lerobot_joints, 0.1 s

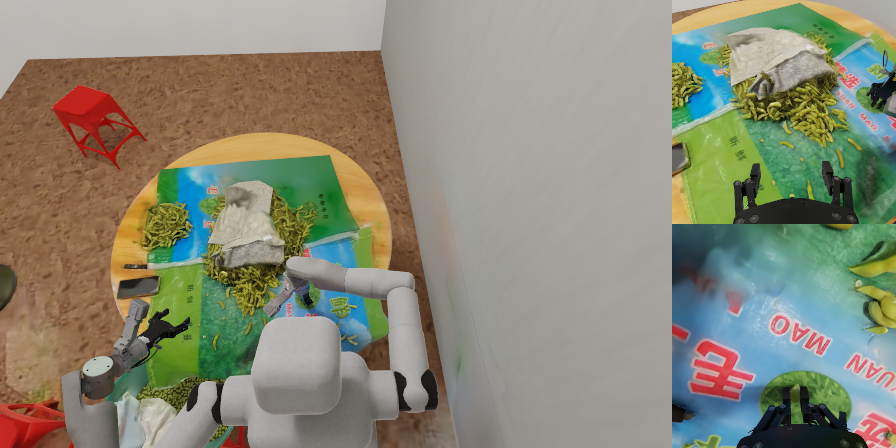R joints 72 5 -97 -78 -6 38 73, 370 42 17, 0 1 -100, 82 58 0, 11. L joints 82 35 -84 -127 -58 30 -50, 258 418 243, 73 -35 -59, -41 -91 2, 70. Camera -83 -47 1302, 52 -3 -85, -6 -100 0
{"right_j1.pos": 72.3, "right_j2.pos": 5.3, "right_j3.pos": -96.6, "right_j4.pos": -77.6, "right_j5.pos": -5.6, "right_j6.pos": 37.5, "right_j7.pos": 73.1, "right_grip.pos": 15, "left_j1.pos": 81.6, "left_j2.pos": 35.0, "left_j3.pos": -83.7, "left_j4.pos": -127.0, "left_j5.pos": -58.1, "left_j6.pos": 29.9, "left_j7.pos": -49.8, "left_grip.pos": 100}

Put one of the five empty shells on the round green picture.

{"right_j1.pos": 72.7, "right_j2.pos": 4.9, "right_j3.pos": -97.2, "right_j4.pos": -76.8, "right_j5.pos": -5.3, "right_j6.pos": 37.2, "right_j7.pos": 72.8, "right_grip.pos": 9, "left_j1.pos": 81.6, "left_j2.pos": 35.0, "left_j3.pos": -83.7, "left_j4.pos": -127.0, "left_j5.pos": -58.1, "left_j6.pos": 29.9, "left_j7.pos": -49.8, "left_grip.pos": 100}
